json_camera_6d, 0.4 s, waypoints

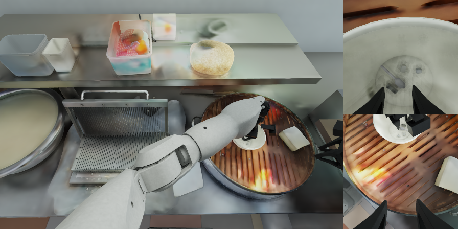R 497 127 562, -36 20 91, 72 -57 40, 35. L 346 100 800, 13 60 79, -31 78 -54, 33. Base. Camera 849, 0 -57 -82
{"right": {"position": [0.497, 0.127, 0.562], "rotation": [-0.597, -0.800, -0.060, 0.718, -0.567, 0.403], "gripper": 0.035}, "left": {"position": [0.346, 0.100, 0.800], "rotation": [0.940, 0.179, -0.289, -0.314, 0.782, -0.538], "gripper": 0.033}, "base": [0.000, 0.000, 0.000]}

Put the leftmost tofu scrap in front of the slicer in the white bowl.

{"right": {"position": [0.497, 0.127, 0.562], "rotation": [-0.598, -0.799, -0.060, 0.717, -0.568, 0.404], "gripper": 0.036}, "left": {"position": [0.341, 0.095, 0.771], "rotation": [0.938, 0.182, -0.295, -0.323, 0.767, -0.554], "gripper": 0.033}, "base": [0.000, 0.000, 0.001]}
